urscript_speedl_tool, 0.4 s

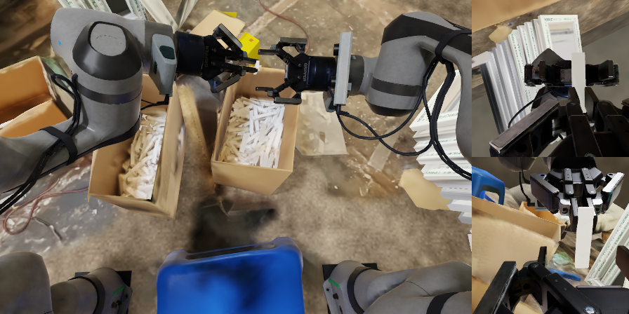R 56 506 373, -100 0 6, 5 -43 90, 77. L 38 473 361, 91 39 12, 6 -42 91, 14. Camera 907, 1 95 32, 100 -1 0

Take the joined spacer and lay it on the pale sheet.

speedl(in_tool([-0.001, -0.001, 0.000, 0.00, 0.00, 0.00]), a=5) # right
rq_move(31) # right
speedl(in_tool([0.000, 0.000, 0.000, 0.00, 0.00, 0.00]), a=5) # left
rq_move(255) # left
